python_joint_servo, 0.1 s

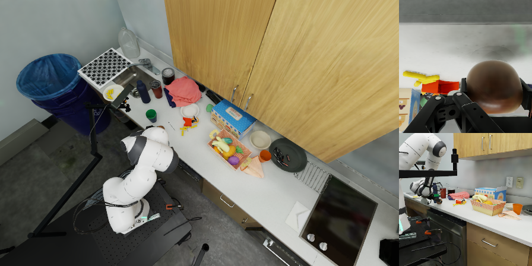R joints -15 43 59 -142 -137 115 138, 433 366 42, 79 17 -59, -20 98 1, 61. Camera 222 -325 1277, 30 35 -89, 77 -64 1
arm.servo_j([-0.256, 0.748, 1.029, -2.480, -2.400, 2.009, 2.416])
arm.gripper.move(0.061)

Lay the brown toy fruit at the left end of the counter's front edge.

arm.servo_j([-0.202, 0.797, 0.996, -2.424, -2.406, 2.001, 2.418])
arm.gripper.move(0.021)
